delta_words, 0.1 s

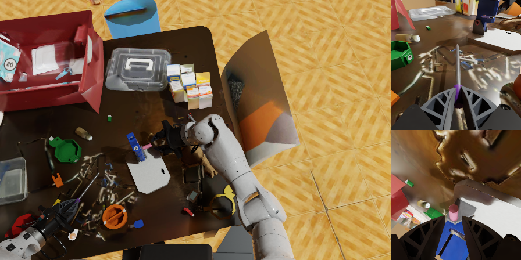R -168 1111 398, -78 63 2, 38 50 -78, 24. L -448 1138 188, 45 52 72, 85 -1 -52, 15. Camera 1194, -1 92 38, 100 1 0

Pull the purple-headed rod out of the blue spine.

R right 0 tipaway 0 close 1 L right 1 down 19 near 11 tipnear 1 ccw 3 tipright 2 close 15
